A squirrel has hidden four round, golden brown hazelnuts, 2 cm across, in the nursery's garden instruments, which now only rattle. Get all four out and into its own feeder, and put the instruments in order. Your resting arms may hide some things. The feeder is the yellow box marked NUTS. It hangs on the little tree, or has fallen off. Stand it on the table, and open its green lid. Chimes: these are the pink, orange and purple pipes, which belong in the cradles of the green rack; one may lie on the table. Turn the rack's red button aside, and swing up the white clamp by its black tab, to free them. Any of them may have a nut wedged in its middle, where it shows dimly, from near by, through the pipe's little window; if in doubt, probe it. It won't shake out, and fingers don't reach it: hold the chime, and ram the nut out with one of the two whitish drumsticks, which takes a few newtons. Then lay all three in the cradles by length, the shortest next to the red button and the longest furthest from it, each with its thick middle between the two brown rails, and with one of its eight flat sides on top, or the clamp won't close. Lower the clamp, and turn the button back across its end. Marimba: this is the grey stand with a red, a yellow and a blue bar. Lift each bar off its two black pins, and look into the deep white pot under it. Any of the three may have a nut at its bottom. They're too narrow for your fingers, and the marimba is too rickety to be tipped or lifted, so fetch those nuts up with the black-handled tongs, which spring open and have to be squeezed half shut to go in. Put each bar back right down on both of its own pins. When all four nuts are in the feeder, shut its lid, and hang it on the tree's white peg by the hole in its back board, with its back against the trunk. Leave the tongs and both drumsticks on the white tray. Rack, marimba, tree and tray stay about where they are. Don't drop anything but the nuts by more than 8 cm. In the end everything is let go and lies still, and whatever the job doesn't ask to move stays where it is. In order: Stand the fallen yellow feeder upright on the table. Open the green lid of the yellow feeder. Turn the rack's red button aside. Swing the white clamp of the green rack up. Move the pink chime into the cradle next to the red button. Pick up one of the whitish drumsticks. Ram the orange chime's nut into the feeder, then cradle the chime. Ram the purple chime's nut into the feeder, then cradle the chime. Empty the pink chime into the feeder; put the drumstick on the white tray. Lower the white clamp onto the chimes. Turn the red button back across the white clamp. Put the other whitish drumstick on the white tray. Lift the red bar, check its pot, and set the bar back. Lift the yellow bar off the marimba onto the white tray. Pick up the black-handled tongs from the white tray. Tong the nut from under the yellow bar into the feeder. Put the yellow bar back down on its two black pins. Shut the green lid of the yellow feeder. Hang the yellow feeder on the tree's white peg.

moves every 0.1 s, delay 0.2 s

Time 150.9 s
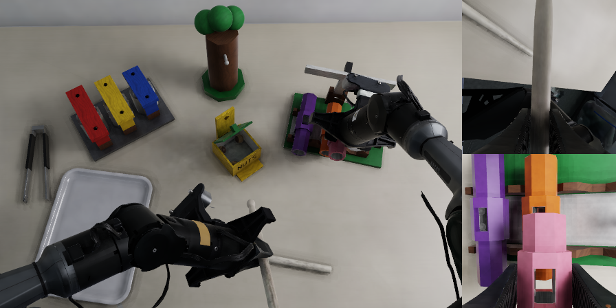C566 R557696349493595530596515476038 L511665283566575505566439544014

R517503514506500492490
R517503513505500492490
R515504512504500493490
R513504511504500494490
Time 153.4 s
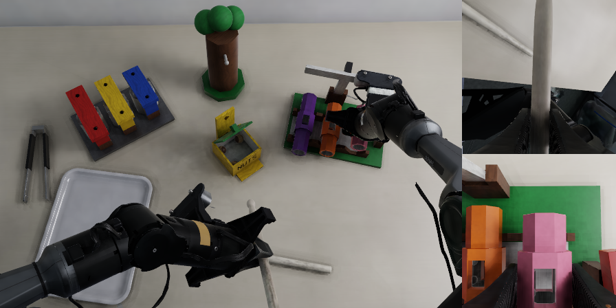C566 R567701355509592539597500476038 L510665283566575505566439544014

R500512500
R500512499
R500507500
R500507499
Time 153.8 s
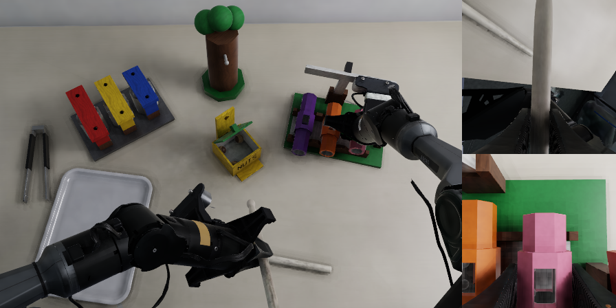C566 R567705355509592539597500476038 L510665283566575505566439544014

R500507500
R500509499
R500508499
R500505499
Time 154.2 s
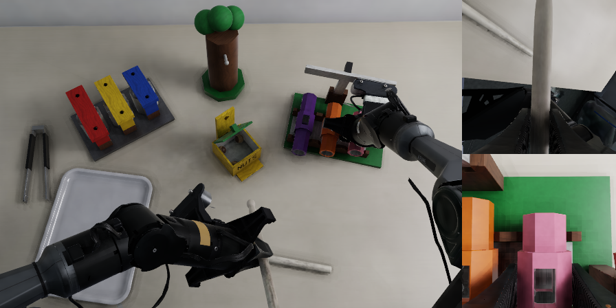C566 R567707355509592539597500476038 L510665283566575505566439544014

R500502499
hold
hold
R500501499500500501514 L487507503503502503490
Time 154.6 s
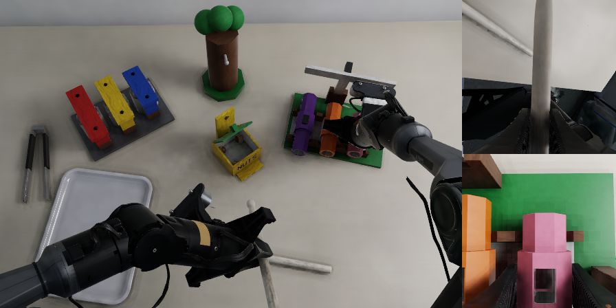C566 R567708355509592539597500476038 L510665283566575505566439544014

R500501499500500501509 L473513506505504506490
R500501499500500500505 L462519508507505508490
L468518506505504507490
R498492496 L468518506506504507490
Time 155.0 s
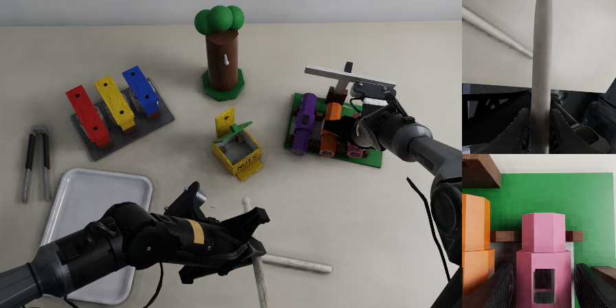C566 R568708355509592539597501476047 L503668285562578507570440538014

R497483492 L465519506506505508490
R496477489 L459522507507505510490
R497480491 L468518505505504508490
R496481490 L468518505506505508490
